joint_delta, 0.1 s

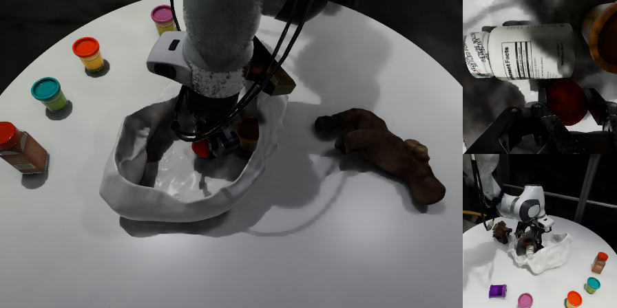R joints 20 63 -21 -84 20 148 54, 710 7 26, 7 -12 -99, 86 50 1, 45. Camera 1008 52 563, -46 0 -89, -1 100 0

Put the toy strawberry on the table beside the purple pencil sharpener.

R501450486476491470490460
